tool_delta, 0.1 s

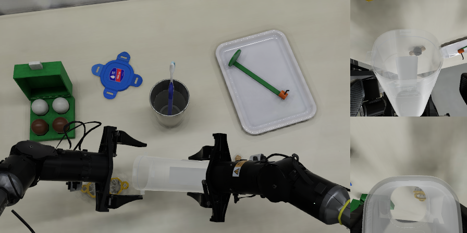R 42 784 127, -58 80 15, -6 14 -99, 64. L -79 789 140, 81 59 4, 7 -15 99, 99. Camera 914, 0 95 31, 100 0 0

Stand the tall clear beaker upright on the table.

R500500500500500500494 L500498515500500500501
